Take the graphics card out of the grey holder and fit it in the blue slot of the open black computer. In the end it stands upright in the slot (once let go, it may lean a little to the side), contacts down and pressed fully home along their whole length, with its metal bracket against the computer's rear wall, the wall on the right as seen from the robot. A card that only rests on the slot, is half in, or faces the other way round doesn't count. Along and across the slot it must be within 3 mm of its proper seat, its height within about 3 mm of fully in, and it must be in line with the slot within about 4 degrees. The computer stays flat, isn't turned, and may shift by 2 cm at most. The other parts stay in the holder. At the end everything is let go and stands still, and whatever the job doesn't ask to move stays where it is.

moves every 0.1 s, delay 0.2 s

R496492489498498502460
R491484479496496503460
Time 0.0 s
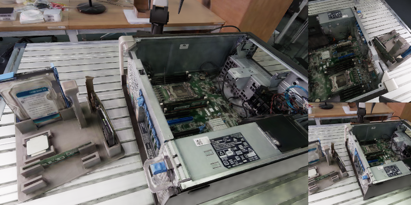C547 R510537367499567426400502503074

R487479468495494505469
R484481462496492506491
R486487465498491507509
R486492464499490507500
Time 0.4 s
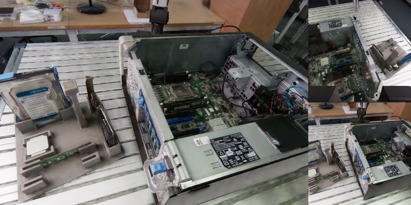C547 R507530361498563422400499501026

R485495464499489508500
R483496461499489508500
R489500472500491506500
R489505471501491506500
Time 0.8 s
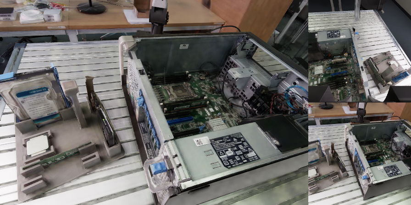C547 R502525349500559420401492494030

R487508469502489506500
R483510462502489507500
R480519461504488507500
R482527464506488507500
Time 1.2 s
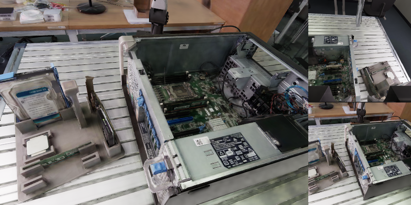C547 R497523338503557418402485486030

R484531465507487507500
R490528478507490505500
R491532482508490504500
R491537483509490503500
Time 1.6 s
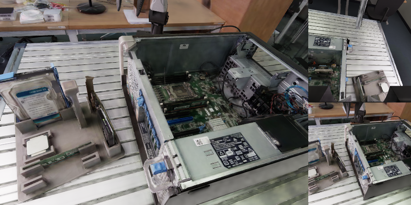C547 R490526325506557418405478477030

R488541476509489503500
R490538483509491502500
R492546487510492501500
R494548490511491501500
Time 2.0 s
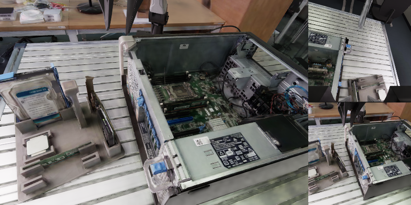C547 R487532316510560420409474469030

R492550485510490501500
R494542489509492501500
R494548493510493500500
R496552496511493499500
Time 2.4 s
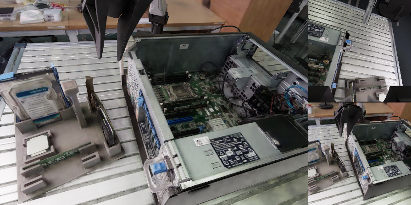C547 R484541310515564424412474461030

R496553493510493499500
R496545496509495499500
R497545500510496498500
R498540502509496498500
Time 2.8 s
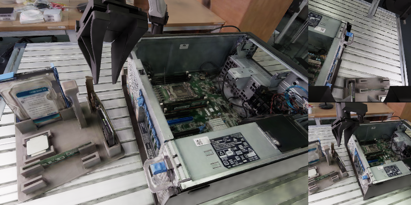C547 R482552307518568428414475455030

R499536501508496498500
R499537501508497498500
R500533503508497498500
R500532504508498497500
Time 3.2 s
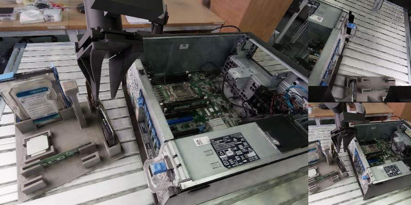C547 R481559306520570432416477451030

R500528505508498497500
R500527505507499498500
R500528506508499498500
R500530507508499498500
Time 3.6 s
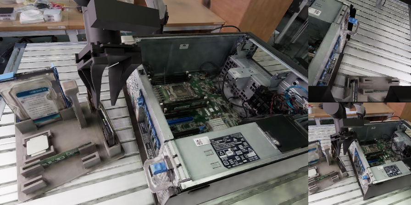C547 R481563305521572434416479450030

R500533507508499497500
R500531507508499497500
R500529507508499497500
R500528507508499498500
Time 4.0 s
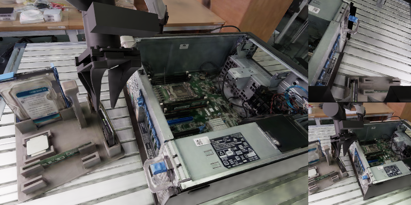C547 R481565305522572434416479449030

R500527507507499498500
R500523507507499498500
R500520507506499498500
R500520506506500498500
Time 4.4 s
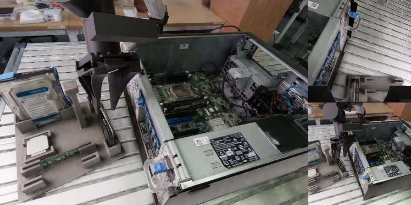C547 R481567305522573436416480449030

R501515505505500498500
R501508504
R501502502
R501496499
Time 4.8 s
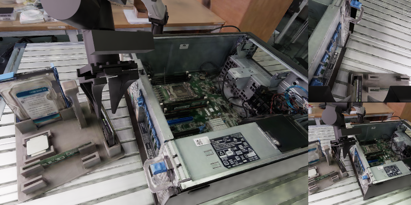C547 R481571306523576439416484448030

R500495498
R500495498
R500495498
R500497499
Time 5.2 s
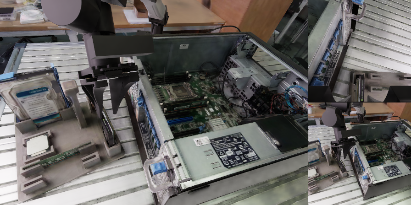C547 R481573307524577441416486447030

R500498499
R500498499
R500498499
R500498499
R500504496500502499505
R501509493500504498505
R501516493502504498505
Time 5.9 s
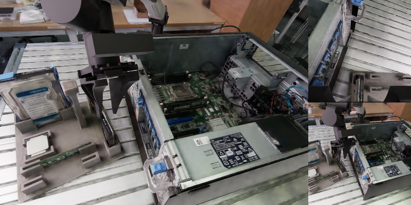C547 R481572306524577440416485447030

R501522494503504497500
R500522495503503498500
R501521499504503498500
R501516498503502499500
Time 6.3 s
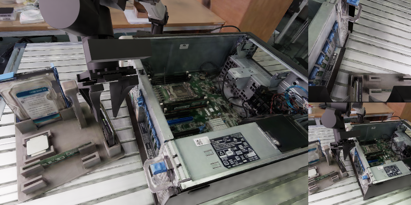C547 R481575305524576440415487449035

R500514498502502499500
R500513499
R500515500503502499500
R501517500503501499500
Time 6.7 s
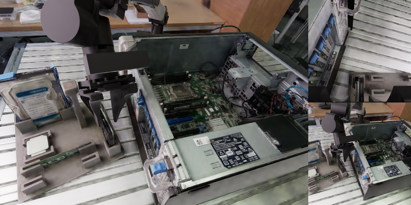C547 R481578305524577441414489450035

R501517500503501499500
R501514501503501500500
R502512500
R501510500
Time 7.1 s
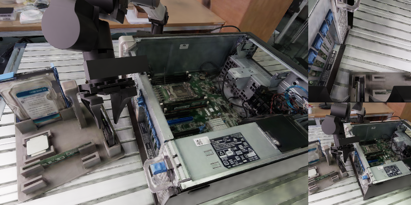C547 R481580305524578442414490450035

R500510501
R500510501
R500510501
R500510501
R499509501
R499508501
R499505500
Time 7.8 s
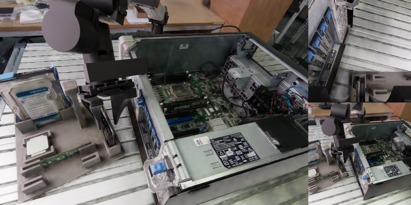C547 R481581305524578442414490450035

hold
R500498499
R500497499
R500497499
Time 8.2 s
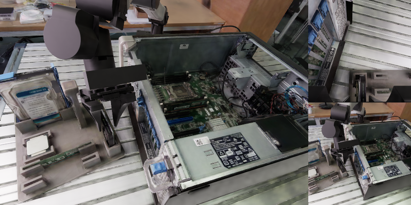C547 R481583305524579444413491451035

R500497499
R500497499
R500497499
R500497500
R500497500
R500498500
R501498500500500500491
R502498501500500500491
R502498501500500500468
R502498501500500500479
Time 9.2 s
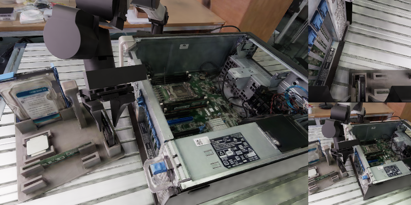C547 R481583305523579444413491451032

R502498501500500500485
R501498501500500501487
R501498501500500501487
R501498501500500501487
